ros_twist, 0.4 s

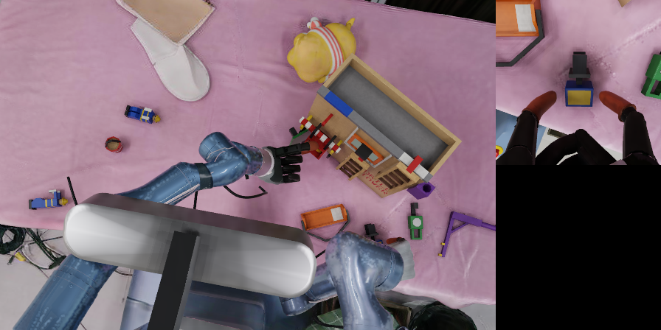R 299 -326 41, 12 5 -99, 41 -91 1, 50, tips 29 95 124, 23 137 141, 4 69 73, -14 77 67, -32 79 67. L 478 -131 109, 49 -87 -6, 3 8 -100, 50, tips -17 88 125, -3 132 151, 7 71 81, 25 77 72, 45 80 77. Camera 228 -36 1111, 18 4 -98, 20 -98 0

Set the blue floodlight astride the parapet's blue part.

right_twist: {linear: {x: 0.000, y: 0.000, z: 0.000}, angular: {x: 0.00, y: 0.00, z: 0.00}}
right_gripper: {position: 0.056}
right_thumb: {thumb_x: 0.000, thumb_y: 0.000, thumb_z: 0.000}
right_index: {index_x: 0.000, index_y: 0.000, index_z: 0.000}
right_middle: {middle_x: 0.000, middle_y: 0.000, middle_z: 0.000}
right_ring: {ring_x: 0.000, ring_y: 0.000, ring_z: 0.000}
right_little: {little_x: 0.000, little_y: 0.000, little_z: 0.000}
left_twist: {linear: {x: 0.007, y: -0.002, z: -0.023}, angular: {x: -0.08, y: -0.16, z: -0.01}}
left_gripper: {position: 0.002}
left_thumb: {thumb_x: 0.000, thumb_y: 0.000, thumb_z: 0.000}
left_index: {index_x: 0.000, index_y: 0.000, index_z: 0.000}
left_middle: {middle_x: 0.000, middle_y: 0.000, middle_z: 0.000}
left_ring: {ring_x: 0.000, ring_y: 0.000, ring_z: 0.000}
left_little: {little_x: 0.000, little_y: 0.000, little_z: 0.000}
